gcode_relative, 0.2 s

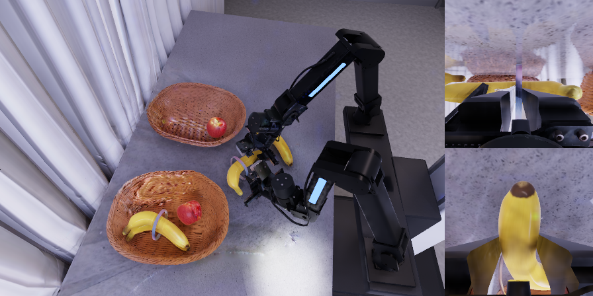R 381 -48 45, 35 23 -91, -59 81 -3, 37. L 386 26 46, 70 -58 -42, 64 77 0, 9. Camera 407 532 958, 7 -55 -83, -99 -13 0

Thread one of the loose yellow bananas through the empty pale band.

T1 G91 G1 X6.5 Y3.6 Z-3.8 A-0.1 B0.0 C4.2 S0.0
T2 G91 G1 X0.0 Y0.0 Z0.0 A0.0 B0.0 C0.0 S0.0
